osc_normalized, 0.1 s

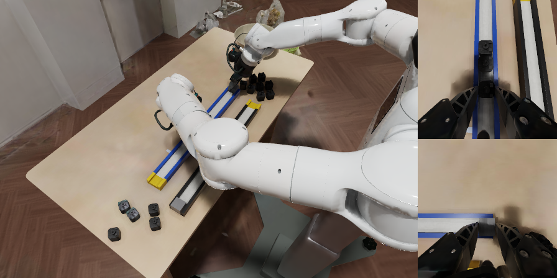R 570 -282 39, 37 3 -93, 8 -100 0, 33. L 539 24 45, 1 -31 -95, -100 -7 1, 31. Camera 117 498 799, 37 -50 -78, -80 -60 0

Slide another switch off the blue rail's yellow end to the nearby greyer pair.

[0.000, 0.000, 0.000, 0.000, 0.000, 0.000, 0.56, -0.006, 0.088, 0.002, 0.000, 0.000, 0.000, 1.00]
